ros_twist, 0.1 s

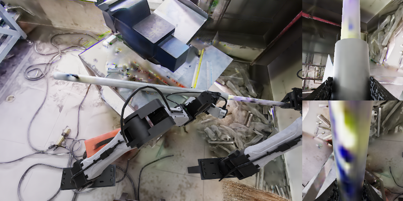R 259 -631 29, 15 7 -99, -97 20 -13, 25. L 317 -313 24, 47 -83 -29, -42 8 -90, 40. Camera -1 54 699, 42 -6 -90, -6 -100 3

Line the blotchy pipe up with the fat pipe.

right_twist: {linear: {x: 0.022, y: 0.018, z: 0.000}, angular: {x: 0.00, y: 0.00, z: 0.04}}
right_gripper: {position: 0.000}
left_twist: {linear: {x: 0.000, y: 0.000, z: 0.000}, angular: {x: 0.00, y: 0.00, z: 0.00}}
left_gripper: {position: 0.000}
